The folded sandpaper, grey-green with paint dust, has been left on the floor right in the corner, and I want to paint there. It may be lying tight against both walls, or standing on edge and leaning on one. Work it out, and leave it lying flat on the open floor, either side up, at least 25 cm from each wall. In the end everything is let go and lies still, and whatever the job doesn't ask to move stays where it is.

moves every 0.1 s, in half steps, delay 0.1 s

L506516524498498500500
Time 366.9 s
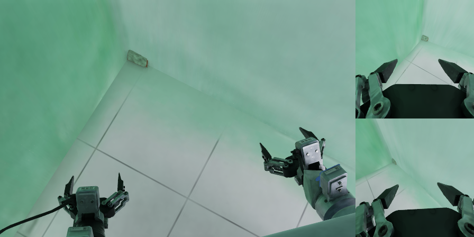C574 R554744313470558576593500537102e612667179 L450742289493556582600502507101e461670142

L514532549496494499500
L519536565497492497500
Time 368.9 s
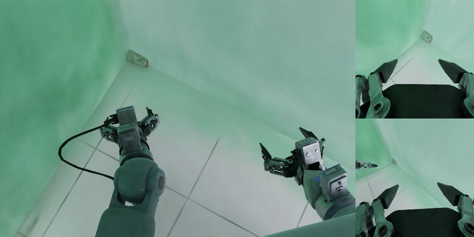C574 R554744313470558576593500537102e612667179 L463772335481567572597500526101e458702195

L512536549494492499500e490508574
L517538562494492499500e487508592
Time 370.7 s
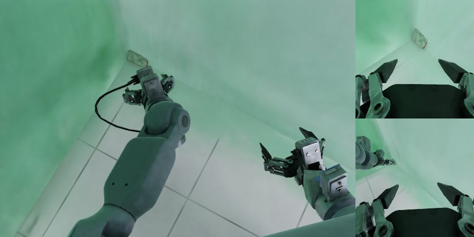C574 R554744313470558576593500537102e612667179 L471790364475573563593500538101e458700239

L500504502
L503500503e493496513
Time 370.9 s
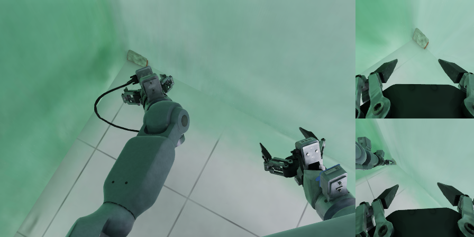C574 R554744313470558576593500537102e612667179 L471791364474573563593500538101e457700240

Le493496511
L495498503
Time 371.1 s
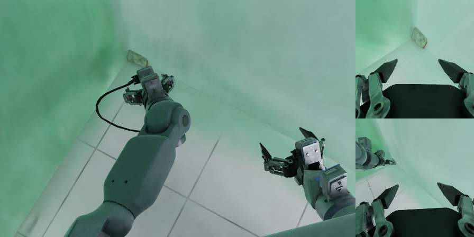C574 R554744313470558576593500537102e612667179 L472791364475574563593499538101e457699240

L494500500
hold
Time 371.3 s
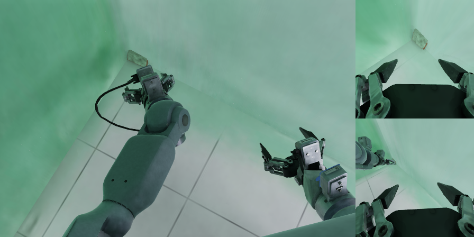C574 R554744313470558576593500537102e612667179 L471790364475573563593500538101e457699240

hold
hold
hold
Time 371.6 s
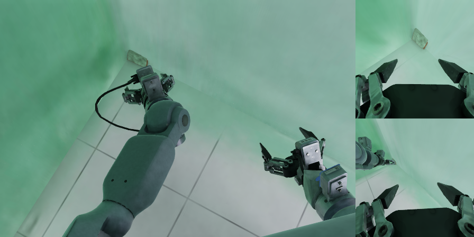C574 R554744313470558576593500537102e612667179 L471791364475573563593500537101e457699240

hold
hold
L495510519498498500465
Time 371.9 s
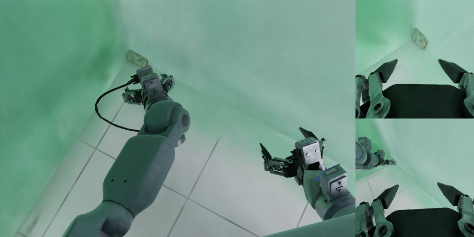C574 R554744313470558576593500537102e612667179 L471791364475573563593500537101e457699241

L488522538498496500465
L488524548500496500473
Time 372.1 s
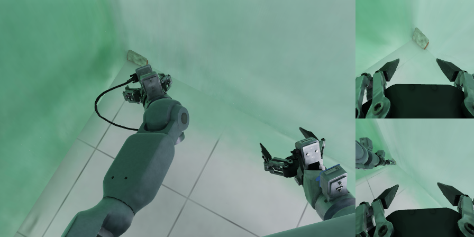C574 R554744313470558576593500537102e612667179 L470793368474574563592499538075e459698245

L486526540500498502491
L488522522e507476547
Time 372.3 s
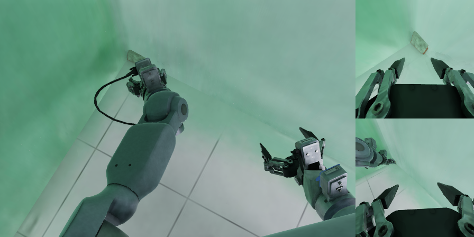C574 R554744313470558576593500537102e612667179 L469794372474574563592499539068e460696249

L490520516
L494520517
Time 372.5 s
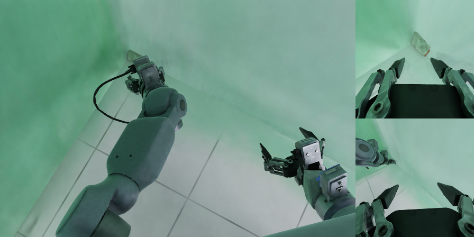C574 R554744313470558576593500537102e612667179 L468797373473574562592499540067e461693254

L492512515
L488502514
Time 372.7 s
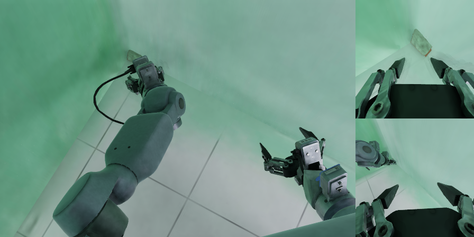C574 R554744313470558576593500537102e612667179 L467799375473574562591499541067e460690259

L492504508
L492504508
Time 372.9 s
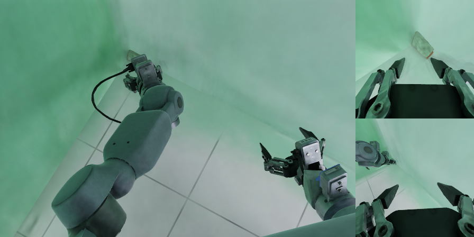C574 R554744313470558576593500537102e612667179 L466799376473574562592500540067e459688262

L492500508
L489498510
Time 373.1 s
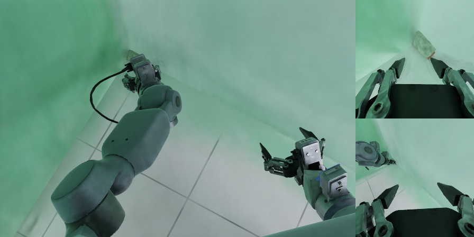C574 R554744313470558576593500537102e612667179 L465800376474574562592500539067e459687263

L485498511
L483498508
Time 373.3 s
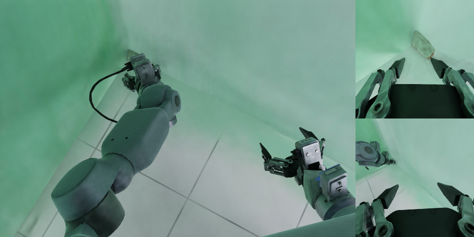C574 R554744313470558576593500537102e612667179 L466800377475574562592499539067e459687264

L482496506
L483496504
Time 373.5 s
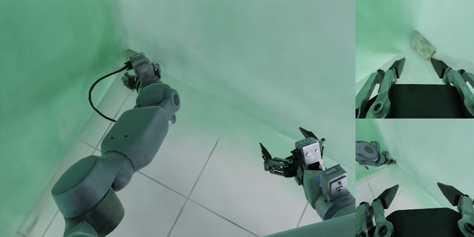C574 R554744313470558576593500537102e612667179 L464800377474574562592500539067e459686265

hold
hold
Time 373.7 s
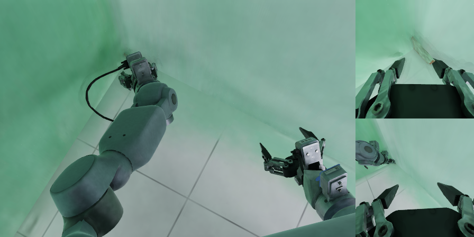C574 R554744313470558576593500537102e612667179 L463799378473574562592500539067e458686265

hold
hold
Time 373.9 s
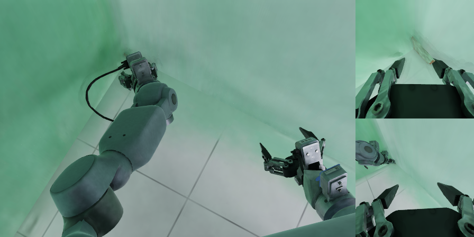C574 R554744313470558576593500537102e612667179 L463799378473574562592500539067e458686265

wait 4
L502500499500500500494
L503500497500500500494
L503500495500500500487
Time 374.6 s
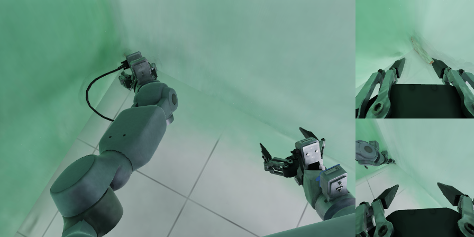C574 R554744313470558576593500537102e612667179 L463799378473574562592500539064e458686265

L500502492500500500487
L497502489500500500487
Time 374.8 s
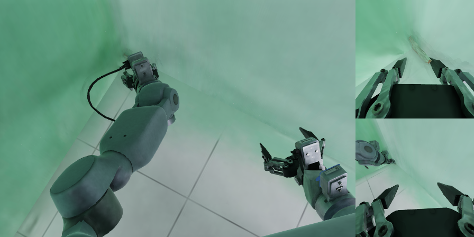C574 R554744313470558576593500537102e612667179 L464799377473574562592500539054e458687264

L499502487500500500487
L501502488500500500487
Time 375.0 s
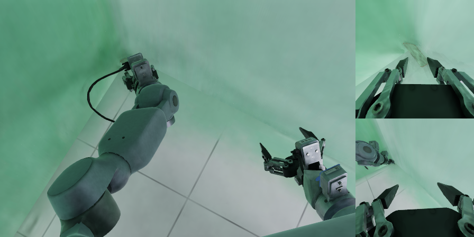C574 R554744313470558576593500537102e612667179 L464799376473574562592500540046e457687263

L501502488500500500487
L499504489500500500487
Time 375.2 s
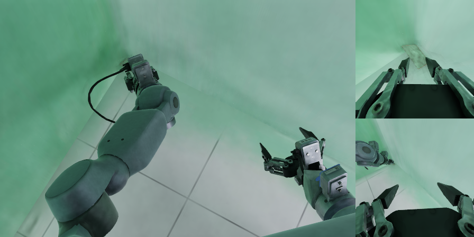C574 R554744313470558576593500537102e612667179 L464799376473573563592500539038e456687263

L496506493498500500487
L494506492498500501487
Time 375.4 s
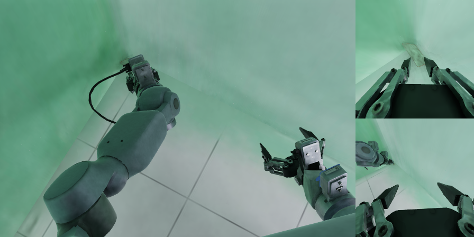C574 R554744313470558576593500537102e612667179 L465799376474573563592499539032e455688262

L492506492498500501487
L492506492498498501487
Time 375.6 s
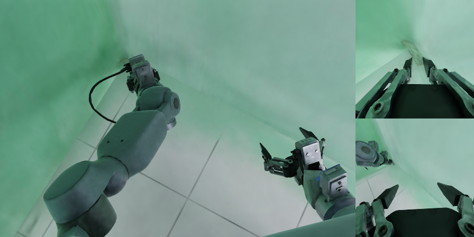C574 R554744313470558576593500537102e612667179 L465798376474573563592499539025e455688262

L489508493498498501487
L489508493498500501488
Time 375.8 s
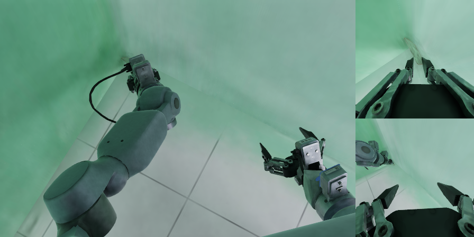C574 R554744313470558576593500537102e612667179 L465798376474573563592499539018e456687263

L490508491498500501490
L488508491498498501491
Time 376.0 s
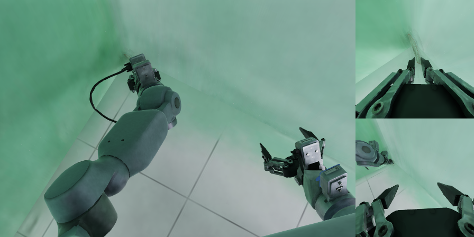C574 R554744313470558576593500537102e612667179 L465799375474574562592500539012e456688262

L498502500500500500494
L505496503502500499495
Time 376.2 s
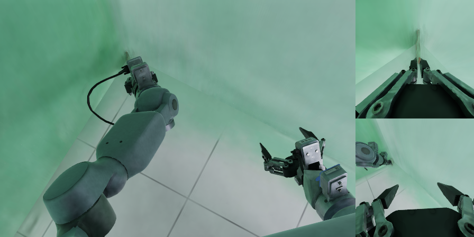C574 R554744313470558576593500537102e612667179 L463800374473574561592501540006e455688262

L505496503502500499495
L503498503500500500495
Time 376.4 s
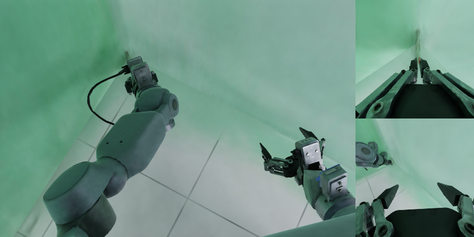C574 R554744313470558576593500537102e612667179 L463800374473574562592500540006e455688262

L501498502500500500504
L501498502
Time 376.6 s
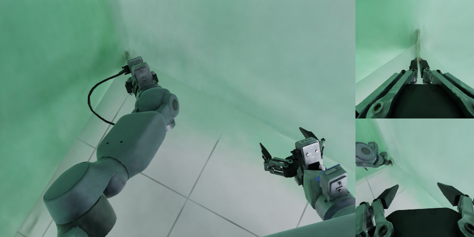C574 R554744313470558576593500537102e612667179 L464800374473574562592500540006e455688262

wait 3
L502488492
L504478483
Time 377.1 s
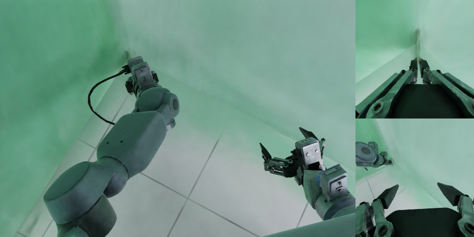C574 R554744313470558576593500537102e612667179 L464799374473574562592500540006e454688262

L515474458
L525470442
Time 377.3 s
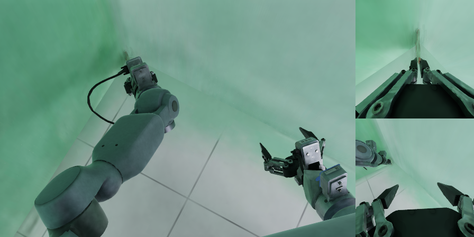C574 R554744313470558576593500537102e612667179 L463797372472573562591501541006e450689259

L530474446
L533484444501510490500
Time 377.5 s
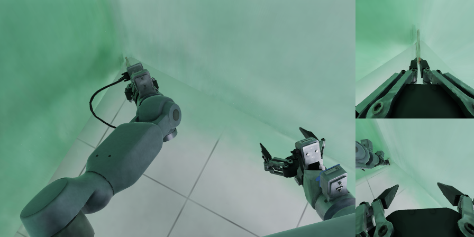C574 R554744313470558576593500537102e612667179 L465793365472574562591501541006e443690253

L531496434500516484500
L520504422500516484500
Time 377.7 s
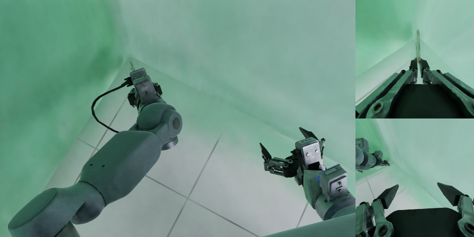C574 R554744313470558576593500537102e612667179 L467792359479575563593496536006e437691247

L529502425500518484500
L533500426501518482500
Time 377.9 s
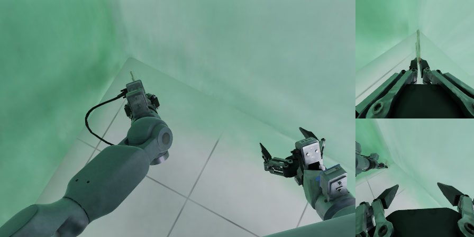C574 R554744313470558576593500537102e612667179 L469793353485575564595492532006e432691242

L527502426500516484500
L525504426500516484500
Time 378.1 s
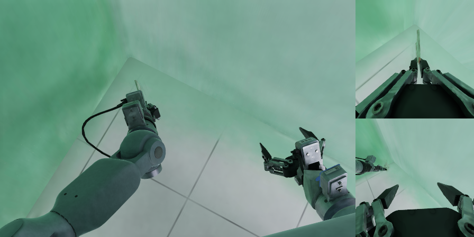C574 R554744313470558576593500537102e612667179 L471793346494576565596486526006e426690236

L529502427500518484500
L521504425500516484500
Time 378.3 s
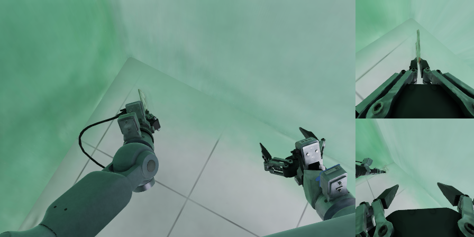C574 R554744313470558576593500537102e612667179 L474793339502575566596480520006e421688231

L523502425500516484500
L524504423498516483500
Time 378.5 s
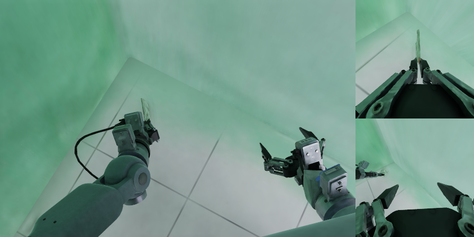C574 R554744313470558576593500537102e612667179 L476793331513574566595473513006e416686225

L523504425498516483500e472486448
L521504425500516484500e476486448
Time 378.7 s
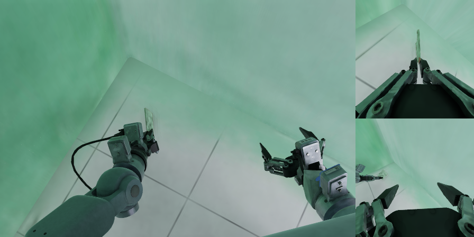C574 R554744313470558576593500537102e612667179 L479793324522573564594467507006e413684220

L518504422500516484500
L517504426500516485500
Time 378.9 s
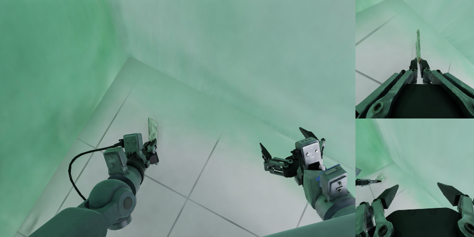C574 R554744313470558576593500537102e612667179 L481793318528572564593462502006e411683217

L519504426500516485500
L521504425500516484500
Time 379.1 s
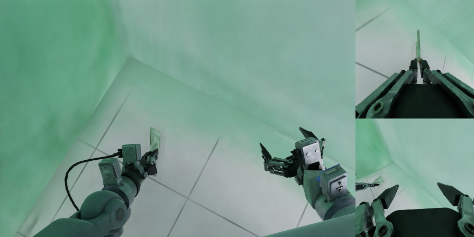C574 R554744313470558576593500537102e612667179 L482793311535570562590457497006e408681213

L515506423498516485500
L513508423497516487500
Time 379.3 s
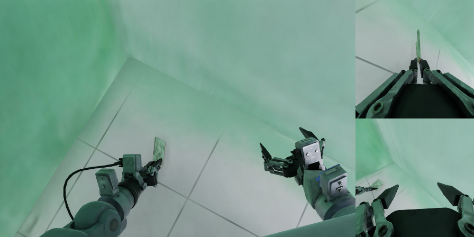C574 R554744313470558576593500537102e612667179 L485792304544567560587451491006e406679211

L515506425500516485500e494492466
L515508423500514485500e498496467
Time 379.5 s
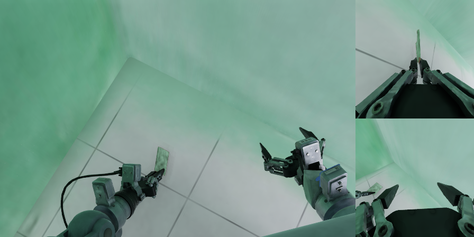C574 R554744313470558576593500537102e612667179 L487792297551564557583447486006e405678208

L511510424498514485500
L510508426500516485500
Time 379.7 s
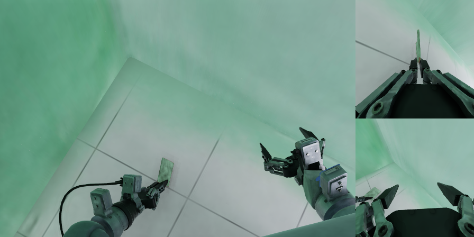C574 R554744313470558576593500537102e612667179 L490792289558561554579442481006e405677205

L509510432499514487500
L504512452498508493500
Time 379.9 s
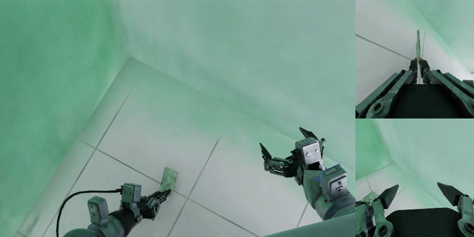C574 R554744313470558576593500537102e612667179 L492792281566556550573436476006e404677204

L503516464
L504516468
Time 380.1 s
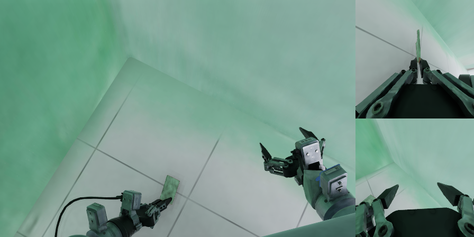C574 R554744313470558576593500537102e612667179 L492793279566556549573436475006e405677203

L507518465
L507514471
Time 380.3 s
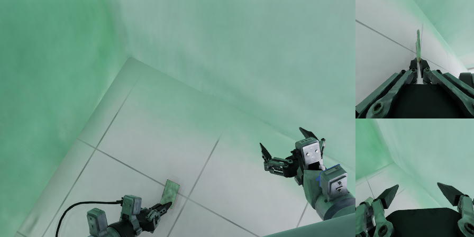C574 R554744313470558576593500537102e612667179 L492794276566556549573436475007e405677203

L506512477e510508484
L505512479e510506484
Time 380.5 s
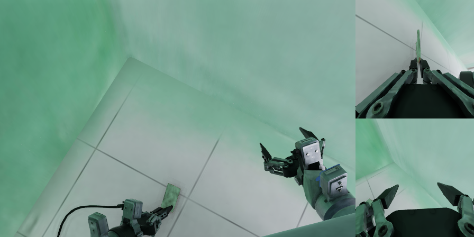C574 R554744313470558576593500537102e612667179 L493795274566556549573436475007e406678202

L503508488
L502510490
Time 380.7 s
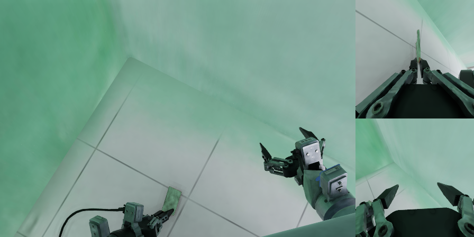C574 R554744313470558576593500537102e612667179 L493797272567556549573436475007e406678200

L502512490
L503514486
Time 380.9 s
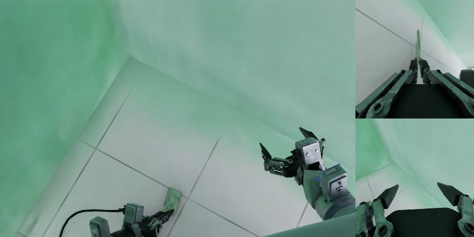C574 R554744313470558576593500537102e612667179 L493797271566556549573436475007e407679200

L503512488
L502508492
